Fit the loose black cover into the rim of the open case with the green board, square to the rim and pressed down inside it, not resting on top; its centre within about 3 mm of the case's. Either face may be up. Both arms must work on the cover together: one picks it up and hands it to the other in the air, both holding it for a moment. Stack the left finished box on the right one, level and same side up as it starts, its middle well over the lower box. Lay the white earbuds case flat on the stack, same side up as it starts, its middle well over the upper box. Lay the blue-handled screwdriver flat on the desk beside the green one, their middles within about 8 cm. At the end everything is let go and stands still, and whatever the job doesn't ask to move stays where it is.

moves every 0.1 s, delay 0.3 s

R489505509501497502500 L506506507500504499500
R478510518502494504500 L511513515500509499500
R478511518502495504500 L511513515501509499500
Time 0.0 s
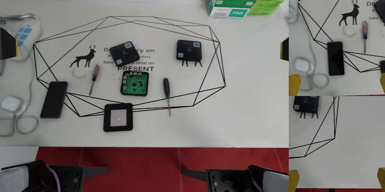C566 R588567306498588547600501502094 L414568310501589546600500498095

R473512522502494505494 L514514519502511498494
R471512525503494507494 L516512522503512497494
R467513527503492507500 L518513524503514497500
R464515528503492508495 L520515526503515497495
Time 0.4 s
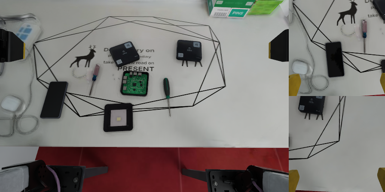C566 R584570310495588548600503507093 L416572312503590544600500493094

R463515529503492509495 L521516525504515497500
R462514530504491509500 L522515525504516496500
R461514530504491509500 L522515525505516496500
R460514530504491509500 L522515526505516496500
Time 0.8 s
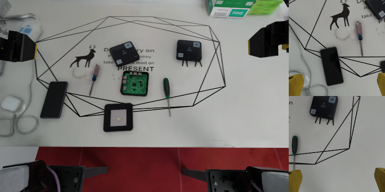C566 R574575317487587548599507515086 L420577317509589544598499482086

R459514529503491509500 L522516525505516496500
R459515528503491509493 L523516525505516496493
R459515527503491509493 L523516525505516496493
R459515526503490509500 L524516524505516496500
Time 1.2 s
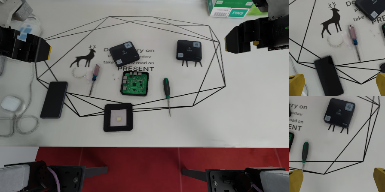C566 R563580325477584548596513524085 L425584324517589543595497469085

R459515526502490510500 L524516524505516495495
R458515526502490510500 L524516524505516495500
R457515526502490510500 L524516523505516495500
R456512525503489510492 L524517522506516495500
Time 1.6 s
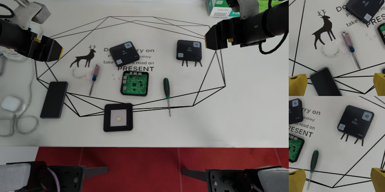C566 R552586333467582547593519533078 L430590330525587542590496456078

R456509526503489510492 L525517521506516495500
R456506526504489510495 L525517521506516495500
R455505527504489510500 L525517522506516494493
R455506525504489510500 L525518522505516494493
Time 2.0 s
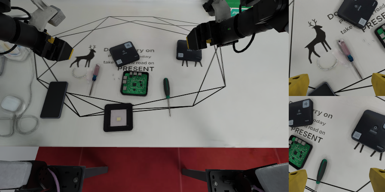C566 R541594340457580542588525541073 L436596336532585541583495444074

R455507524503489510500 L525518521505516494500
R455508523502489510493 L526518520505517494495
R454508522502489510493 L527516521507517494495
R454509521502489510500 L527513522508516494500
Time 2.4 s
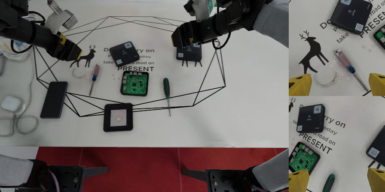C566 R529599347448576539582530549070 L441603342540583538575495434068

R454511519501488510500 L527513523508516493500
R455512518501488510500 L527513524509515493500
R455513518501488510500 L526513524509515493500
R456516515500488509493 L526514522508514493494
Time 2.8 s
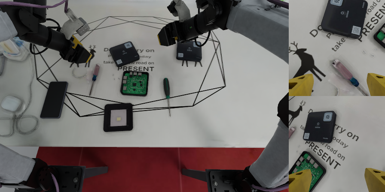C566 R517605354440572534574535557064 L447612346547582533565494424063

R457518514500489509493 L525513521508513493494
R460519512500489508500 L523512519507512493500
R465520508500490507500 L521512516507510494500
R471519506500492506500 L518510514506509494500
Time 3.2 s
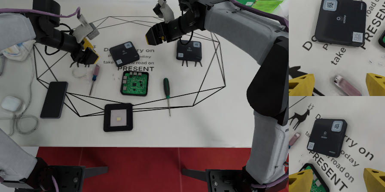C566 R505612361432568528566541563059 L453620352553579531556495417059

R476516503500493505500 L517507512505507495500
R479512503501494505500 L515506510504506495500
R484506502501495504500 L513501508504505495500
R487505501501495504500 L511499507504504495500
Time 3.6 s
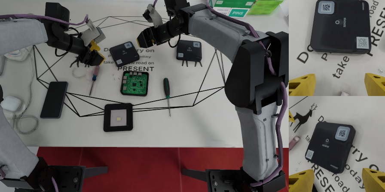C566 R497620364428566522560544566057 L457627355557577529549496413058

R488506500501496503500 L510500506503504496500
R488507500501496503500 L510503504502504496500
R488509499501496503500 L510506502500504496500
R489510498500496503500 L510506502500503496500
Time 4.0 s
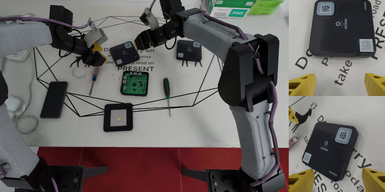C566 R494623365426564521558545568057 L458629357558575530548498412058

R489510498500496503500 L510505502500503496500
R490511498500496502500 L511505502501503496500
R490509498500497502500 L510504501500503496500
R491506497500497502500 L509503500500503496500
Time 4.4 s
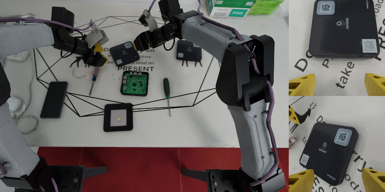C566 R493625366426564521558545568057 L458631357559575530547499412058

R491503497500497502500 L508503498499503496500
R493503497500497502500 L508502498499503496500
R493503497500497502500 L508503498498503496500
R493503497500497502500 L507503498498503496500
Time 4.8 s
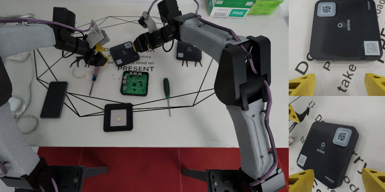C566 R492627366426564521557545569057 L459631358559575531546500411058

R493504497499497502500 L507502498499503496500
R494504496499497502500 L507501498499503496500
R494504496499497502500 L507500498499502496500
R494504496499497502500 L507501498499502496500
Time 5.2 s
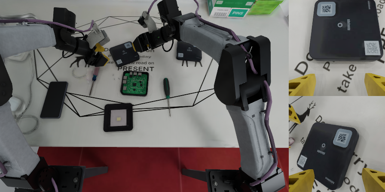C566 R492626366425563521557545569057 L459632358559575531546500411058

R494504496499497502500 L507501498499502496500
R494504496499497502500 L507501498499503496500
R494504497499497501500 L507501497499503496500
R495504497 L507501497498502496500
R497501499 L507501497498502496500
R498497499 L507501497498502496500
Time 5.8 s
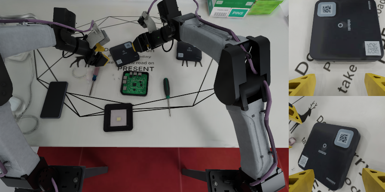C566 R491627366424562520556546569057 L459632358559575531546500411058

R499496500 L507501497499502496500
R499496500 L507501497499503496500
R499496500 L506502498499502497500
R499496500 L506502497498502497500
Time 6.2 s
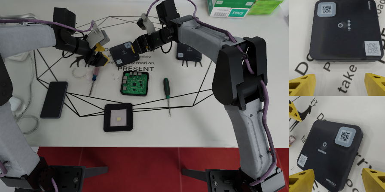C566 R490628365424562518555546570057 L459632358559574531546500411058

R500497500 L505502498498502497500
L505502498498502498500
R500502498 L505502498498502498500
R501503498 L505501498499502498500
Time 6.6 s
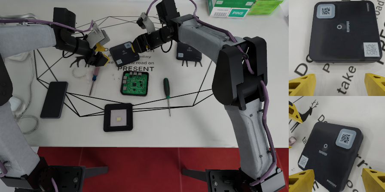C566 R490627365424562519555546570057 L460631358560574531546500411058

R500502498 L505501498499502498500
R501502498 L505501498499502498500
R501502498 L505501498499502498500
R501502498 L505501498499502498500
R501502498 L504501498
R501502498 L503501499
R501502498
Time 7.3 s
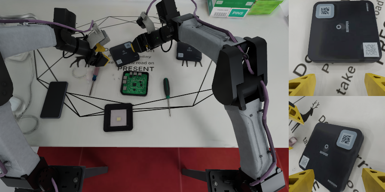C566 R490627365424562519554546571057 L460632358561574530545499411058

R501502498
R501502498
R500502499
R498510496499501499500 L501505501499499499500
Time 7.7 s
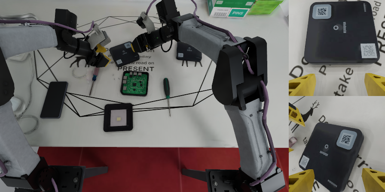C566 R490627365424562519554546570057 L461632357562573529544498410058

R495518494498501499500 L501510502
R495521495 L501514502
R496516500 L502515503
R498514504 L502513503
R500516505501503500500 L502513501
R499519504501503499500 L502513501
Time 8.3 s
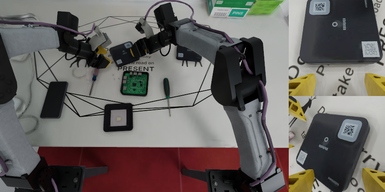C566 R489631362424563516554547570057 L461635358562573528544497410058

R498519503501503499500 L503513501
R494516500500502499500 L506508506501498500500
R490516495 L508502510502498500500
R490516492498501499500 L508499511503498500500
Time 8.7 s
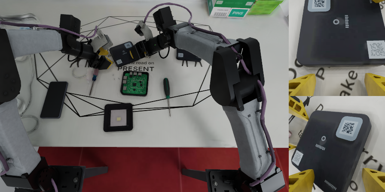C566 R488634362424563516554547570057 L462638358562573528544498410058

R491516491497501499500 L506498511503498500500
R504507493497504500500 L512498509504502497500
R515499494498507500500 L521497508506506493500
R524499492497510500500 L530497507507509489500
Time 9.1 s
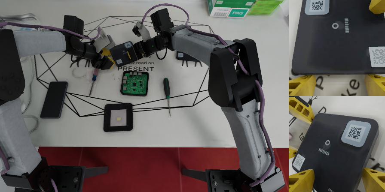C566 R486634363423561518553545572057 L464639360563572529544498410058

R530498491496512499500 L537498505508512487500
R531498492496513500500 L540498504507513485500
R530498494497514500500 L540498503506513485500
R527498495498513500500 L537498502505512485500
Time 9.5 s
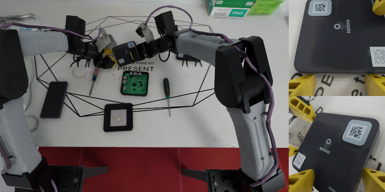C566 R490634362423560523556544570057 L468639361568568528540499408058

R525497495498513500500 L536498500504511486500
R512496495498509501500 L528498499502508490500
R499496494498505501500 L521498498502506493500
R490494493498501502500 L516497498501504496500
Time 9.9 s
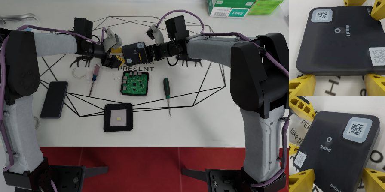C566 R499634360427560531564545563057 L478639362580556523529499404058

R485494490 L516497496501504496500
R484479492501498503500 L515496496501504497500
R482464493502497503500 L515496495501504497500
R482461493503497503500 L515496495501504497500
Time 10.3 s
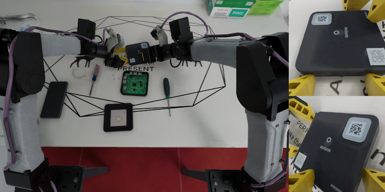C566 R502634360428561535567545559057 L481638363583551521525499403058

R479452492505496503500 L515496496501503497500
R474442492508495504500 L513497496501503497500
R471436492509495503500 L512497497501503497500
R469434492509494503500 L511497498501502497500
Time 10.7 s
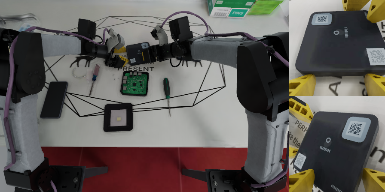C566 R503634359430563534569545557057 L481638362584551520524498403058

R469437490509494504495 L511497498501502498500
R470442489509493504495 L512497499501502498500
R477455488507493505500 L515497499
R485468488504494505500 L517498500502502499500
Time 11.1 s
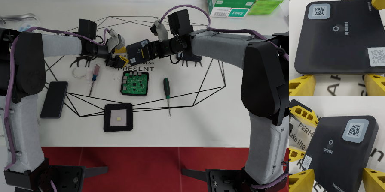C566 R502628359434565536572542556056 L482638362584551520524498403058

R498475491504495505500 L527498500
R510478493505496505500 L537498500
R519480493504496505500 L545498499
R521480493504496505500 L547498500
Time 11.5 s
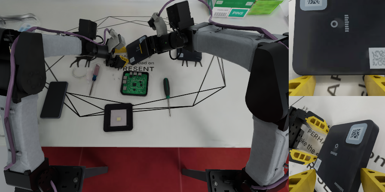C566 R501621359434564538571539558053 L482638362584551520524499403058

R520479492504495506500 L546499500
R519480490503495505500 L544499501
R518479489503494506500 L544499502501500499500
R517478490504494505500 L543499502
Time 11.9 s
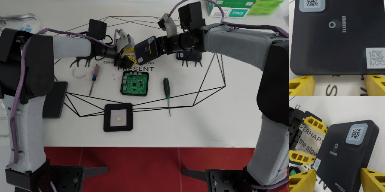C566 R511622359435565539573539556053 L493638362584550518522499402058

R517479489503494505500 L543499502
R517480489503494505500 L543499501501500500500
R518481489502494505500 L543500500
R519483488502494505500 L543501499
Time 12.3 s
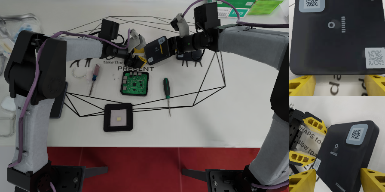C566 R522622359435565540574539555053 L504638362585550517521499402058

R514496489500495505500 L532502499
R508506491499495505500 L521503500500499501500
R501511492499495504500 L512503501
R497513494499495504500 L508503502
